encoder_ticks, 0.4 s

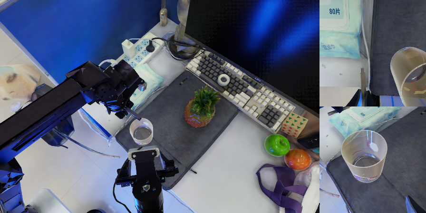R joints 49 109 77 -2 1 -1, 372 104 148, 56 60 -57, 74 -68 0, 87. L joints -8 120 116 -75 -3 -6, 449 258 144, 17 1 -98, 0 -100 -1, 5. Camera 320 15 773, 30 23 -92, 61 -79 1
2604,3283,2925,2028,2058,2041,87,1959,3412,3373,1198,2015,1974,5

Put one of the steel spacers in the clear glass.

2604,3283,2925,2028,2058,2041,88,1862,3458,3452,1109,2000,1767,0
